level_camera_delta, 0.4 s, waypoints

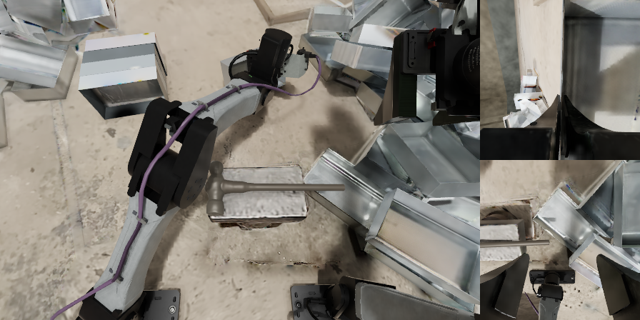R 262 257 202, 0 89 45, 100 0 0, 87. L 52 426 553, 12 30 95, 15 94 -32, 3. Camera 559, 2 90 44, 100 -2 0

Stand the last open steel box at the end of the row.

R500500500500500500500 L502456495508500498497
